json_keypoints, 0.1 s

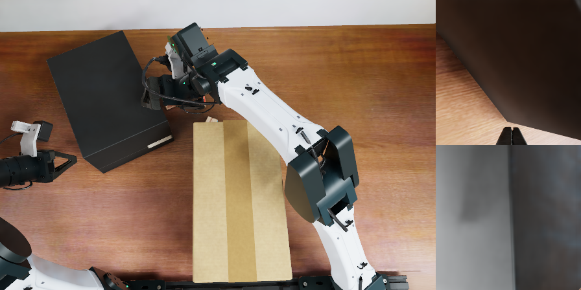R 424 153 142, 9 67 -74, 30 -72 -62, 92. L 304 374 89, 41 -55 -73, -20 -84 51, 0. Camera 71 31 785, 35 -1 -94, -2 -100 0
{"right": {"points": [413.1, 72.6, 230.5, 407.3, 193.7, 177.1, 440.6, 112.5, 107.2]}, "left": {"points": [254.5, 439.4, 177.0, 301.6, 365.6, 94.3, 305.7, 382.3, 84.2]}}

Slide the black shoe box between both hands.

{"right": {"points": [414.1, 79.2, 229.6, 407.0, 201.4, 179.0, 441.1, 122.2, 107.2]}, "left": {"points": [262.5, 441.7, 184.2, 312.9, 368.0, 103.4, 317.4, 384.7, 93.4]}}
